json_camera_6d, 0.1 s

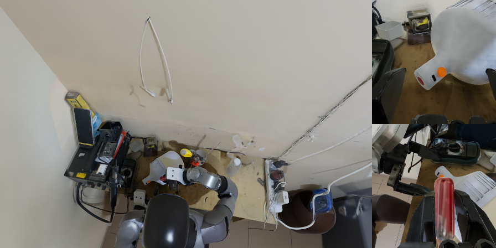R -91 236 852, -81 24 53, 2 -90 44, 18. L -180 286 931, 18 -67 72, 98 17 -9, 81. Camera 1038, 1 -49 -87
{"right": {"position": [-0.091, 0.236, 0.852], "rotation": [-0.581, -0.367, -0.727, 0.020, -0.899, 0.438], "gripper": 0.018}, "left": {"position": [-0.180, 0.286, 0.931], "rotation": [0.066, -0.727, -0.684, 0.981, 0.172, -0.088], "gripper": 0.081}}

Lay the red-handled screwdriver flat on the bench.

{"right": {"position": [-0.073, 0.281, 0.897], "rotation": [-0.754, -0.319, -0.574, -0.014, -0.866, 0.500], "gripper": 0.000}, "left": {"position": [-0.180, 0.286, 0.931], "rotation": [0.066, -0.727, -0.683, 0.981, 0.172, -0.087], "gripper": 0.081}}
